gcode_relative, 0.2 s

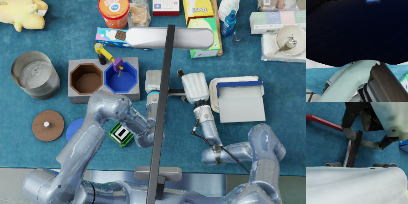R 438 -61 38, 18 51 -84, 87 32 37, 70, tips -19 88 132, -28 147 137, -31 81 85, -49 78 81, -63 79 64. L 419 -6 32, -1 -48 -88, 100 3 -2, 10, tips 13 102 110, 35 116 132, 29 80 71, 47 78 67, 63 84 55. Camera -44 -4 1356, 30 3 -95, 10 -99 0

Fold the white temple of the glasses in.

T1 G91 G1 X-5.0 Y-1.9 Z19.8 A0.0 B0.0 C0.0 S66.4
T2 G91 G1 X0.0 Y0.0 Z0.0 A0.0 B0.0 C0.0 S0.0
